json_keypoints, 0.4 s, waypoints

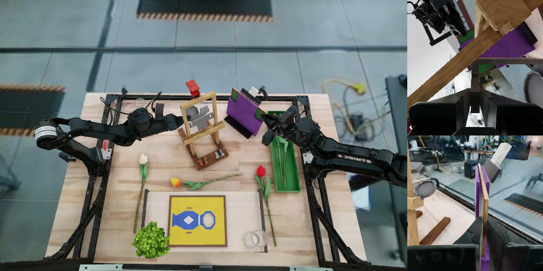R 178 -226 177, 67 72 -16, 73 -68 0, 4. L 154 79 198, 36 -93 -7, 42 23 -88, 10. Camera -311 7 1040, 42 1 -91, 1 -100 0
{"right": {"points": [97.1, -312.7, 196.6, 169.2, -218.1, 177.2, 186.6, -234.3, 177.2]}, "left": {"points": [110.9, 190.5, 206.7, 159.9, 82.2, 184.7, 147.3, 75.3, 211.1]}}

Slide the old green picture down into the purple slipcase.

{"right": {"points": [97.5, -312.9, 197.4, 164.0, -213.2, 177.1, 192.1, -239.3, 177.3]}, "left": {"points": [111.7, 191.0, 205.9, 157.9, 81.0, 189.5, 149.6, 76.7, 207.1]}}
